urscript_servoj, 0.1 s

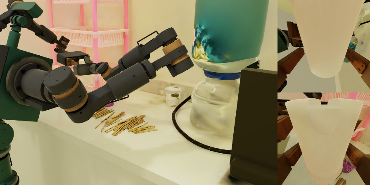R joints -127 -60 -38 134 -25 -33 -48, 373 -23 225, 42 88 -22, 90 -43 0, 59. L joints 121 -123 -61 -81 61 114 -56, 373 -15 255, -17 -98 -9, 99 -17 0, 68. Camera -438 -1005 507, 74 59 -31, 62 -78 0
servoj([-2.2092, -1.0388, -0.6623, 2.3321, -0.4349, -0.5735, -0.8329]) # right
rq_move(46) # right
servoj([2.1200, -2.1537, -1.0706, -1.4162, 1.0561, 1.9893, -0.9735]) # left
rq_move(13) # left

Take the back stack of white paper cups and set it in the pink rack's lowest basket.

rq_move(55) # right
servoj([2.1199, -2.1537, -1.0706, -1.4162, 1.0560, 1.9893, -0.9752]) # left
rq_move(33) # left
